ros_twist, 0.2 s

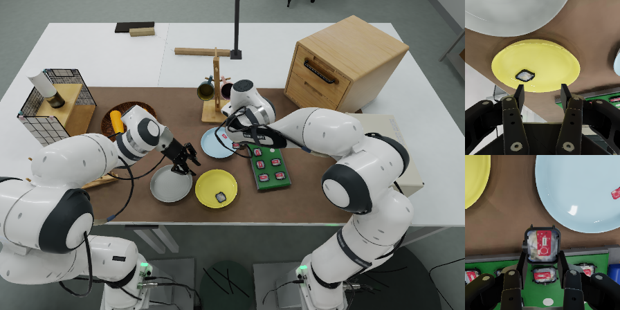R 488 -70 109, -1 -4 -100, 100 8 -1, 37. L 360 123 112, -22 -60 -77, 94 -33 -1, 48. Camera -156 -12 1037, 53 -2 -85, -1 -100 2

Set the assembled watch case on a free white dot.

right_twist: {linear: {x: 0.070, y: -0.115, z: -0.011}, angular: {x: 0.03, y: 0.01, z: 0.07}}
right_gripper: {position: 0.000}
left_twist: {linear: {x: -0.020, y: -0.044, z: -0.020}, angular: {x: 0.00, y: 0.02, z: -0.36}}
left_gripper: {position: 0.048}
